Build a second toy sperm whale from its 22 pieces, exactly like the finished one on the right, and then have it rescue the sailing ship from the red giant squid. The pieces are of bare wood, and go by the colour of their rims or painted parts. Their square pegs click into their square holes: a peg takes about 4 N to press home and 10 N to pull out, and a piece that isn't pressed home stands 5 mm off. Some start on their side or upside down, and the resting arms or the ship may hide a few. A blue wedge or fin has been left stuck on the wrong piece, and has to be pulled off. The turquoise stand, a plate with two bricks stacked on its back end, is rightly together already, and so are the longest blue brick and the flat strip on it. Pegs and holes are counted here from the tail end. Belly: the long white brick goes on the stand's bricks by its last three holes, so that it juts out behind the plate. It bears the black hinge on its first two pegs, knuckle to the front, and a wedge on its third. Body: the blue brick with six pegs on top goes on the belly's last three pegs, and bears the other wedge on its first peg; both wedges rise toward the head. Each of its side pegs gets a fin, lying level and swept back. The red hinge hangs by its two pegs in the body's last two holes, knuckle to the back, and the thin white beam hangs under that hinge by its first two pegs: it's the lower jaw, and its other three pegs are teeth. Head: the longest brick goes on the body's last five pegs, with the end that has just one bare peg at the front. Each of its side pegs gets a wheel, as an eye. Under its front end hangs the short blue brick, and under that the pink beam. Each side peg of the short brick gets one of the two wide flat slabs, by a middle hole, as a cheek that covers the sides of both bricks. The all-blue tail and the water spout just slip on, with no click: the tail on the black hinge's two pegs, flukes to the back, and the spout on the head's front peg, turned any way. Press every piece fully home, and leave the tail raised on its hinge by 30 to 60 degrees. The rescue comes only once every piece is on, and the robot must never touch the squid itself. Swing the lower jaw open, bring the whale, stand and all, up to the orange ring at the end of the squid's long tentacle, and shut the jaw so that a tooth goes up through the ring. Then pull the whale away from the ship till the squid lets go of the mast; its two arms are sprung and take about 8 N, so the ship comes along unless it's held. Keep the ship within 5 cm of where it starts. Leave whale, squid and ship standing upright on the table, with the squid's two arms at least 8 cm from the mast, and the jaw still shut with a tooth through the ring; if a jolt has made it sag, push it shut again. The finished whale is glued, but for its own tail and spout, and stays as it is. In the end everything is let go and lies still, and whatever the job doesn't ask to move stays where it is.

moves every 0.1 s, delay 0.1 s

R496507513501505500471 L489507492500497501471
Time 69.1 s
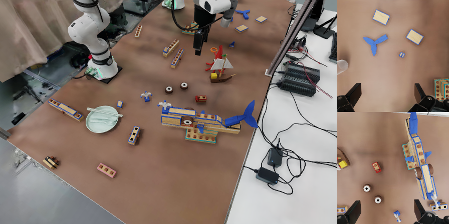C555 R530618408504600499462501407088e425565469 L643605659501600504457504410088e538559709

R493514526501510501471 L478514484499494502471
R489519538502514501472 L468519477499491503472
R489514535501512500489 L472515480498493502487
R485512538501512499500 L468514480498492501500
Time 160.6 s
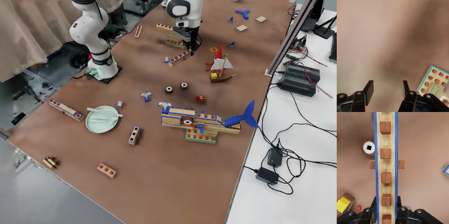C555 R530683483502600497436503577032e422561484 L543665618500600501498501400052e521555727

R526503468503512501490
R527503462503513501490
R525503470503510501490
R526503468503510501490
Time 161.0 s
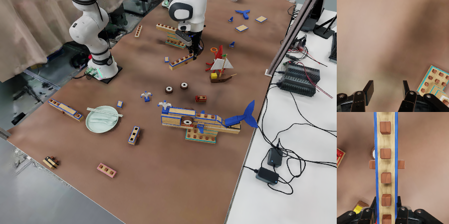C555 R533682473501600497444503583032e424563481 L543665618500600501498501400052e521555727

R526504466503511501490
R528503460503513500490
R525503468503510500490e523514489
R525504466503511501490e525516489
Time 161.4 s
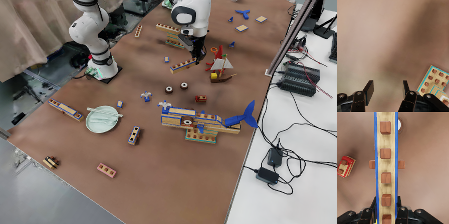C555 R536682463502600498452503588032e427564478 L543665618500600501498501400052e521555727

R526504465503511501490
R528504462502512501490
R526504472502510501490
R526506470502510501490
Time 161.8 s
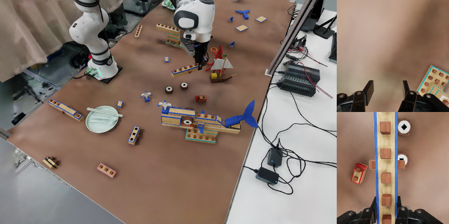C555 R539682452502600498462503592032e430566476 L543665618500600501498501400052e521555727

R527506467502511501490
R528506460503513500490
R525505468503510500490
R525511465503511500490
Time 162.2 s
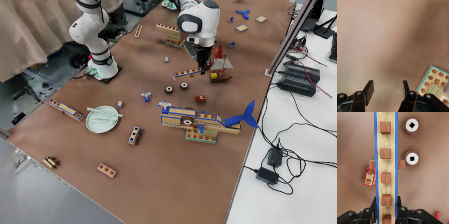C555 R543682442502600498471503596032e434569473 L543665618500600501498501400052e521555727

R525515463503511501490
R527519459502513501490e534531485
R527526457502513501490e537535485
R528532457502512501490
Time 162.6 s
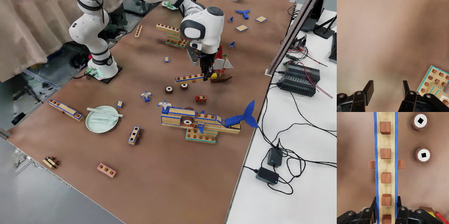C555 R546685430502600498483502599032e439574469 L543665618500600501498501400052e521555727

R527534463502511501490
R525530474502508501490
R523529482501506500490
R520527488501505500490e526528498
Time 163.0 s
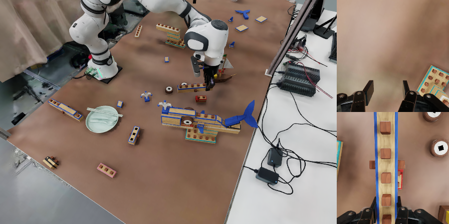C555 R549692422501600499490501599032e445580466 L543665618500600501498501400052e521555727

R518526491501504500490e523525500
R517524491
R518522492
R517520493
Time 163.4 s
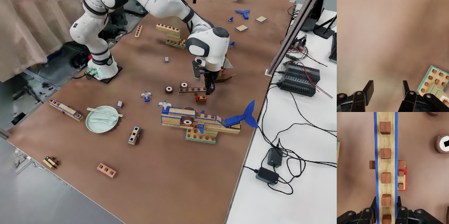C555 R550697420500600499494501600032e448583466 L543665618500600501498501400052e521555727

R516519493500501499490
R516518493e518520503
R516518493e518520504
R516517493
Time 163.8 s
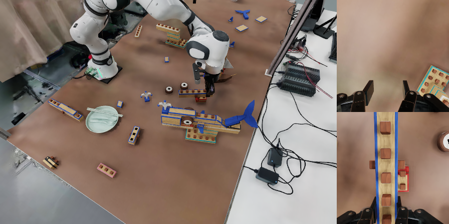C555 R550700419500600500496500600032e449585466 L543665618500600501498501400052e521555727

R516515495
R516512496
R515510496
R515509496
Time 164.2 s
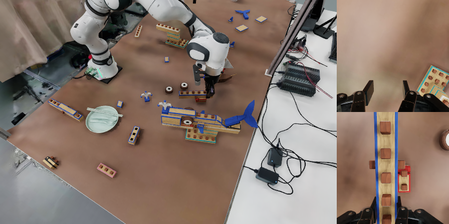C555 R550702419500600500496500600032e451586467 L543665618500600501498501400052e521555727

R514509496
R514509497
R513509497
R511506497
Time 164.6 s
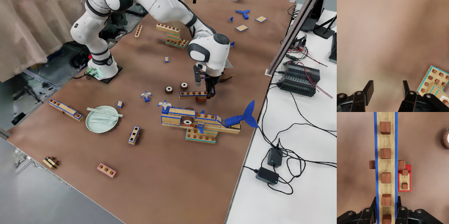C555 R552703419500600500495500600032e452588467 L543665618500600501498501400052e521555727

R508502497
R504498498
R500496499
R498495500
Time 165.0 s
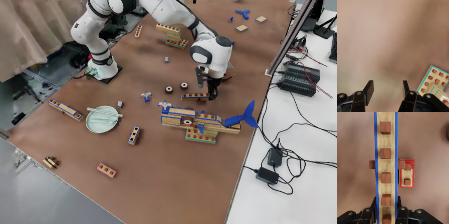C555 R555705418501600499495501600032e454591467 L543665618500600501498501400052e521555727

R496496501
R496497502
R496498503
R496498503
R496498502
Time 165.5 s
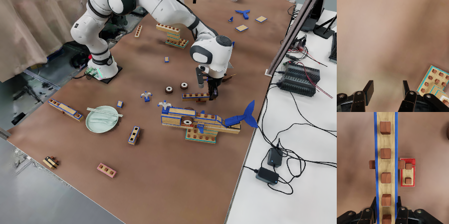C555 R555704418501600499495501600032e454591467 L543665618500600501498501400052e521555727

R496497502
R497497502
R497498502
R497499502
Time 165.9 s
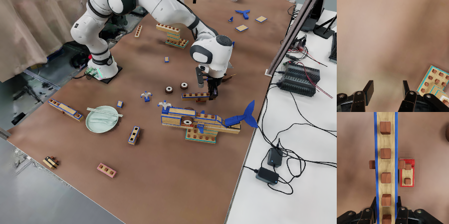C555 R555704418501600499495501600032e454590467 L543665618500600501498501400052e521555727

R497500501
R498501501
R499501501
hold
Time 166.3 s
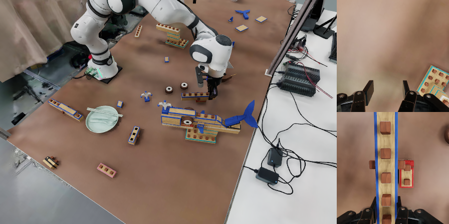C555 R554704418500600500495500600032e453590467 L543665618500600501498501400052e521555727

hold
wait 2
R493502509
R486503517
R486503517
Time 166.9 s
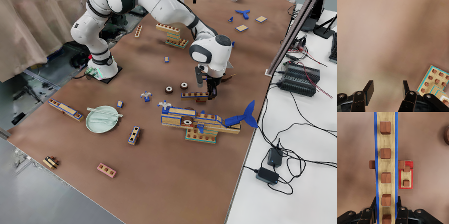C555 R553704419501600500495500600032e453589467 L543665618500600501498501400052e521555727

R483502520
R484501519
R485501518e494486517
R487501515e496489517
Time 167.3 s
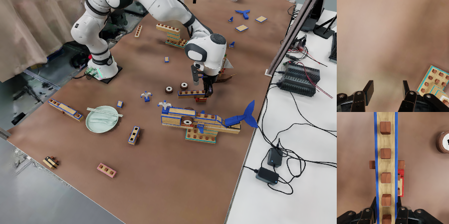C555 R548705425501600501494499600032e450585470 L543665618500600501498501400052e521555727

R491504509
R494506504
R497506500
R499507497
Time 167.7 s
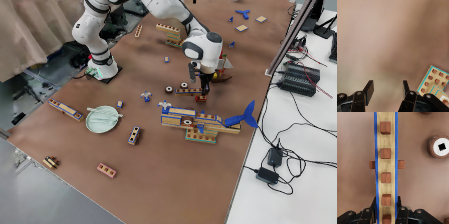C555 R545707428500600501495499600032e449583473 L543665618500600501498501400052e521555727

R500507496
R502508497e508506508
R503510497e509508508
R504509496
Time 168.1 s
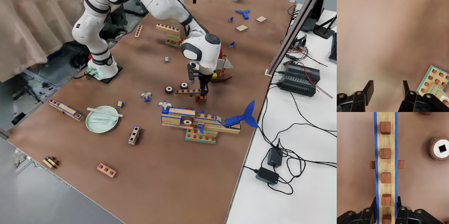C555 R544708429501600501495499600032e450583473 L543665618500600501498501400052e521555727

R505508496
R506507495
R506507494
R506506493
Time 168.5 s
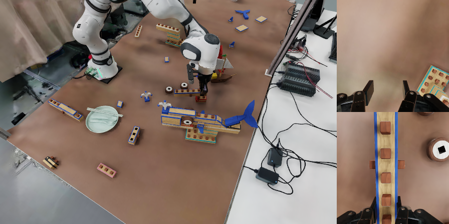C555 R544708429501600501495499600032e450583475 L543665618500600501498501400052e521555727

R506506494
R506506495
R506505496
R506503497
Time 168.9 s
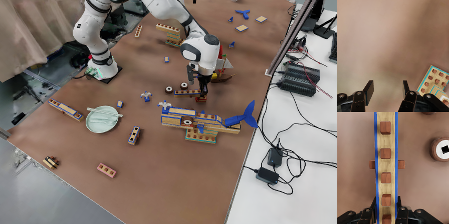C555 R544710428501600500495500600032e451584475 L543665618500600501498501400052e521555727

R505501498
R504499498
R501499499
hold
